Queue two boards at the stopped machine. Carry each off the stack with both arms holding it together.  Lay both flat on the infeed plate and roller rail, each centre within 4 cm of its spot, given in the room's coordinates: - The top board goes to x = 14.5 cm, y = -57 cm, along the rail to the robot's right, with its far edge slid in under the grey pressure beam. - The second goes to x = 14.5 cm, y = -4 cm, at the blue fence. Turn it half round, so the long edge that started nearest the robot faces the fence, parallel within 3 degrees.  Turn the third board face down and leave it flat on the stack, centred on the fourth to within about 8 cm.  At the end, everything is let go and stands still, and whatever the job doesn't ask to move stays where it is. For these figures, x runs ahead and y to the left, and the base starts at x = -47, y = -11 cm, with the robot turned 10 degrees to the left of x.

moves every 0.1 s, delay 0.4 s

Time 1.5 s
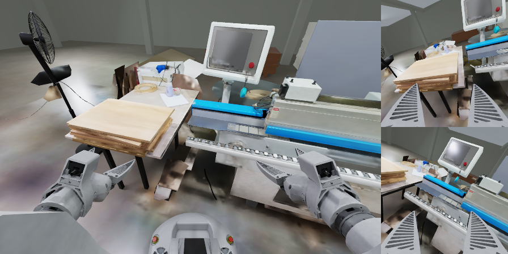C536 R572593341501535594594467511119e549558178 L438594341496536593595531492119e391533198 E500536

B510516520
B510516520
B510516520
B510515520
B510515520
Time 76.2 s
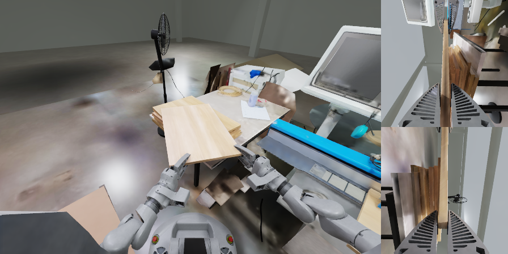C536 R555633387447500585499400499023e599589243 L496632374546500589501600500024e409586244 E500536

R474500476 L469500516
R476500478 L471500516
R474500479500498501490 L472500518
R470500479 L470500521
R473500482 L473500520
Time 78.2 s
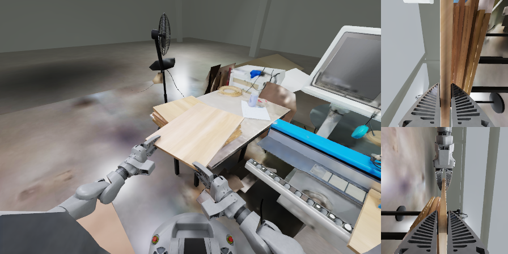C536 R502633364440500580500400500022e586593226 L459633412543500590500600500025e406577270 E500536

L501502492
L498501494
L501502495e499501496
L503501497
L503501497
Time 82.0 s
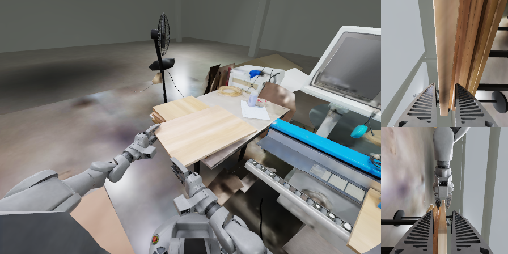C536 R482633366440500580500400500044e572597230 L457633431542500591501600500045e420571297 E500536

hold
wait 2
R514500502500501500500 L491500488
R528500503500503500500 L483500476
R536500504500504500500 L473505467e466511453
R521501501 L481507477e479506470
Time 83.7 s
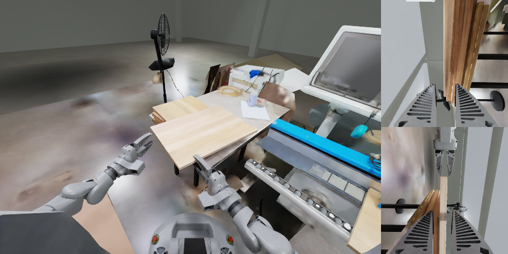C536 R510634373449500586499400499044e582595228 L451631404544499590501600501045e402575266 E500536

R517498512500502500500 L508503480500501500500
R523497515500503501500 L512501475500501500500
R529497519500503501500 L517502468500502501500
R517497512 L509503479
R519496513501502501500 L509503480499501500500
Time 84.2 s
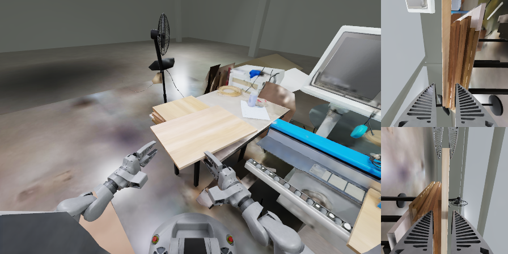C536 R521634378452500588499400500044e584594230 L458632392547500588501600500045e399574257 E500536

R525497516500503501500 L514500475
R531497520500504500500 L519502469500502501500
R530497521500504501500 L520503474499501501500
R532497523500504501500 L521502481499499500500
R532496525501504501500 L523503483
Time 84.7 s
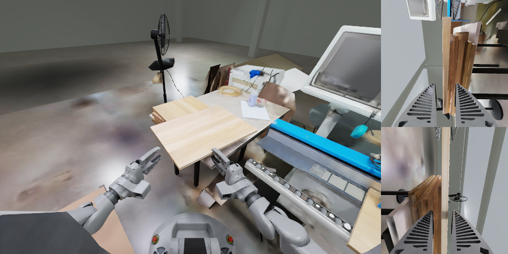C536 R533634385457500590499400500044e586595234 L467632379550499587501600500045e398574249 E500536

R532496525501505501500 L524503486500497500500
R532496525501505501500 L523502489500496500500
R532495525501505501500 L523501490499496500500
R520495517 L513501494
R520494517501503501500 L514501494500498500500
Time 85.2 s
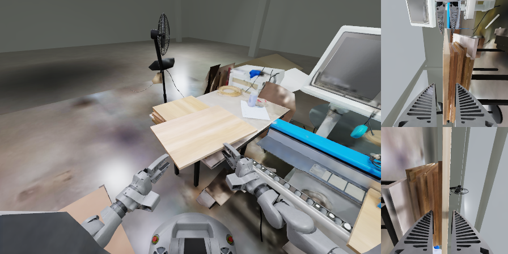C536 R548635395463501593499400500044e588595240 L479632369550499587500600501045e399576242 E500536

R526495521500504501500 L519502492500497500500
R533494525500505501500 L523502491499496500500
R520495516 L512501495
R519495518501502501500 L516501501
R523496524501502501500 L525502505500498500500
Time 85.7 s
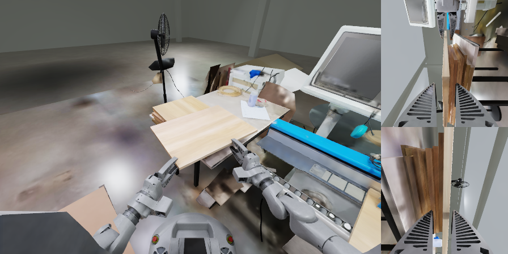C536 R560635404470501595498400500044e588595246 L489632366546499589500600501045e405581238 E500536

R527494528501503501500 L528500508
R520493526 L526499516
R514493524 L526499523
R510494522 L524498524
R507494516 L515498517
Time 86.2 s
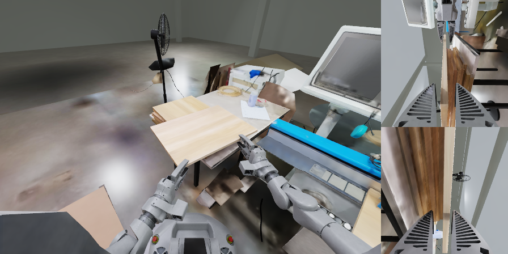C536 R571635414474501597498400500044e588594255 L501633365544500590500600500045e412586238 E500536

R505494514 L511499514
R505495513 L512501514
R505494512 L512500513
R504494510 L509499511
R502495509 L506500509
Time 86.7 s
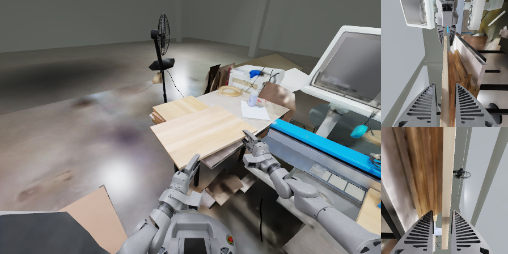C536 R576635422475501597498400500044e587593264 L511633373543499590501600500045e420591244 E500536

R501495508 L505501507
R501495506 L504501506
R501496505 L503501505
R500496505 L502501505
R500496505 L502501505
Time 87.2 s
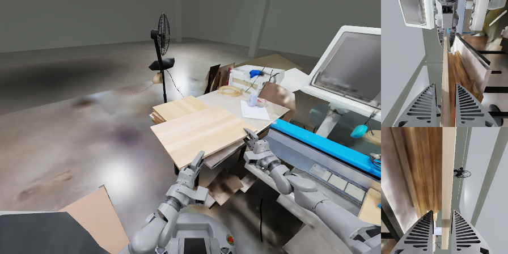C536 R579634426475501597498400500044e587592270 L517632378543499590501600500045e425593248 E500536

R500496505 L502501504
R500496504 L501501504
R499495503 L500502503
R498496502 L499502501
R498496502 L498501500
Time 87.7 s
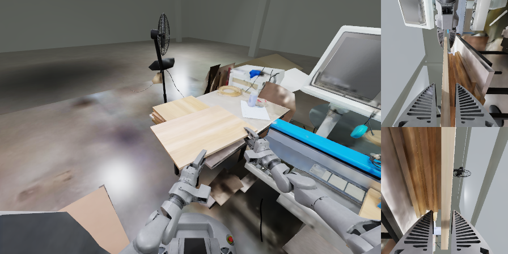C536 R580634427475501597498400500044e586591272 L519632379543499590501600501045e427594250 E500536

R498496502 L498501501
R498497502 L498501501
R499498501 L498501500
hold
hold
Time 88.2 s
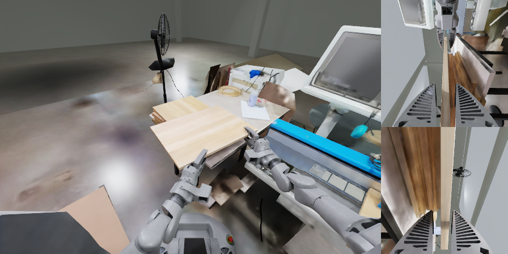C536 R580634428475500597499400500044e586591273 L520632380543499590501600500045e428594250 E500536

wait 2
R500499500500500501460 L500501500500499500460
R500499500500500501460 L500501500500499500460
R501499500500500500474 L501500500500500500474
R501500500500500500479 L501500499500500500481
R501500500500500500479 L501500499500500500481
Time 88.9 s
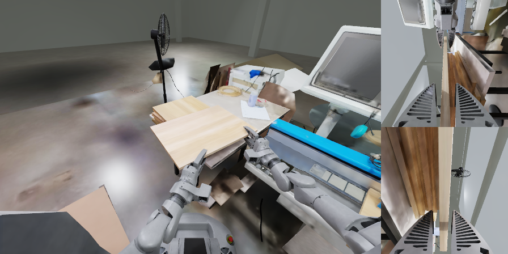C536 R579634428475500597499400500026e586591273 L519632380542500591500600500027e427594250 E500536

R501500500500500500479 L501500499500500500481
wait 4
R496500488 L486500503500498500490
R490500476 L471500507500496500490
R489501475501499500490 L469500508500495500490
R487502474501498501490 L468500510500495499490
R485500472 L464500512500494499490
R486501476500498500490 L468500512501495500490
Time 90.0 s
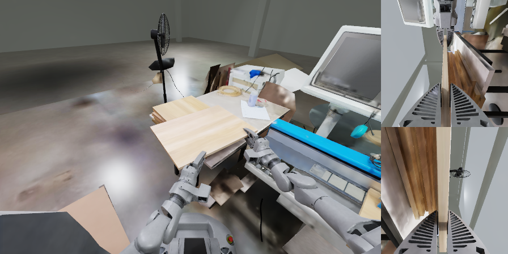C536 R577633422476500597499400500022e585592267 L514632379541500591500600500020e424594248 E500536

R485500476 L470500512501495500490
R481500474501498500490 L464500516500494500490
R483501476 L468500515500494500490
R482500477 L470499516501495500490
R477499475501499500490 L465499520501494499490
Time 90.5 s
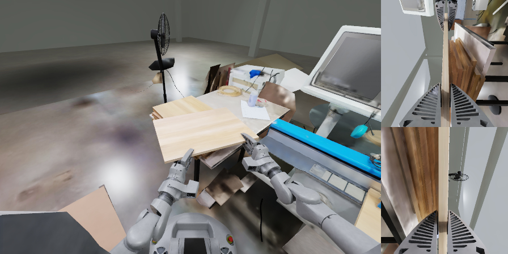C536 R571633412473499596500400499022e587594254 L502632383536499593501600501020e421593247 E500536

R479499479 L469500518500494500490
R479498480502498499490 L471498519501495500490
R474496478503498499490 L466496523502494500490
R480496483 L474496518501495500490
R494486491503500499490 L488487509503497499490
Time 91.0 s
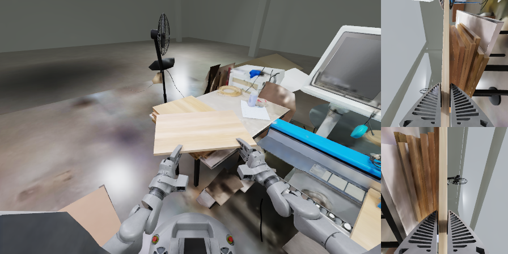C536 R561633401471498596501400498022e586595243 L487632390528498596501600502020e419592249 E500536

R500475496506501498490 L494477504505499499490
R503462493506502498490 L499464502505500499490
R507456490505503499490 L502455499505501499490
R512454481504504499490 L508452496504504499490
R515457475502506500490 L512454493503505500490
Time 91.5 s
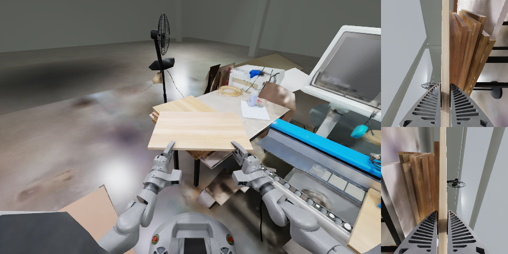C536 R554630394469495595500400495022e586594235 L479630395523495597501600505020e418591250 E500536

R511473482501504500490 L507470496502503500490
R504488492 L500484499
R501495498 L497492501
R501493499 L497490502
R501493499 L496490502
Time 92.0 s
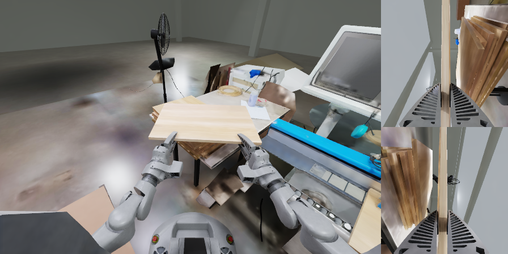C536 R558613388475492596498400492022e589591225 L484614393528492596502600507020e413589247 E500536

R501493500 L496490502
R501494500 L497492502
R501494499 L497492502
R501494499 L497492502 B500499495
R501495500 L497493502 B501497489
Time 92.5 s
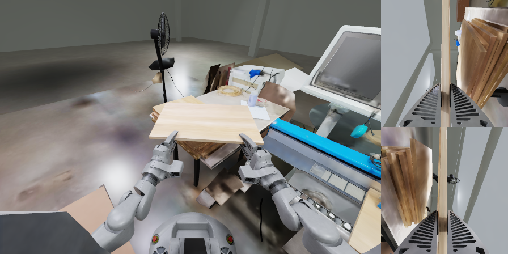C536 R558613387475493597498400492022e589591223 L484613393529493595502600507020e412588247 E500536

R501496500 L497493502 B501495484
R501496500 L497493502 B502494482
R501496500 L497493502 B502493480
R501496500 L497494502 B502492480
R501496500 L497494502 B502492480
R501496500 L497494502 B502492480
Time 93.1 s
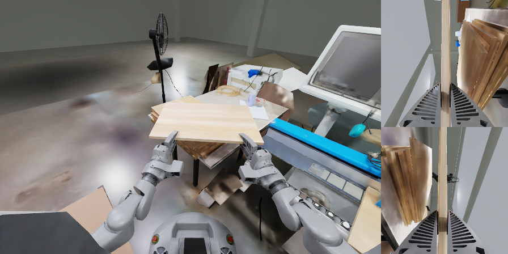C536 R559612386476493597498400492022e589591222 L485613393529492595502600507020e412588247 E500536

R501496500 L497494502 B502492480
R501496500 L497494502 B502492480
R501496500 L497494502 B502492480
R501496500 L497494502 B502492481
R501496500 L497494502 B502492481
